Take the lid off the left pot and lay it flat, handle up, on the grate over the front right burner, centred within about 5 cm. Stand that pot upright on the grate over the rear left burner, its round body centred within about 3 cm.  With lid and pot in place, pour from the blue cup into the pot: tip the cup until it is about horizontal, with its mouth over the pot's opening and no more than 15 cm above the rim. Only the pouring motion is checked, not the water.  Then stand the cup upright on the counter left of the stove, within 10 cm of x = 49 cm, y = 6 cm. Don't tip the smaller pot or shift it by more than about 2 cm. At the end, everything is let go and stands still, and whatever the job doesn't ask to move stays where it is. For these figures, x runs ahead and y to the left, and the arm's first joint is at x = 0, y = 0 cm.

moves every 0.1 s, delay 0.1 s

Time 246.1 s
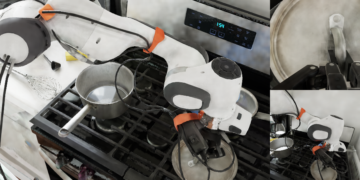C546 R557733408501600500464500593013e443629423

R498500501
R498500501
R498500501
R498500501
R498500501
R498500501
R498500500500500501535
R498500500499500501535
R499499500499500500535
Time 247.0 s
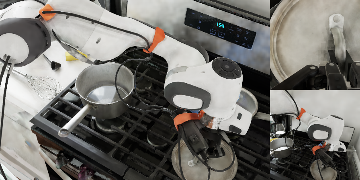C546 R557733409500600500464500593013e443629423

R500498499499500500526
R500488499499500500518
R500478499499500500509
R499462499
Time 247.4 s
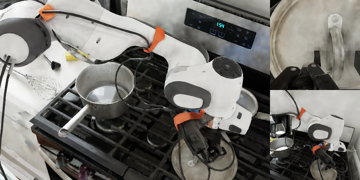C546 R557733409500600500464499593047e443629423

R496448498
R478442504500503500500
R462441510502504501500
R439448520503506502500
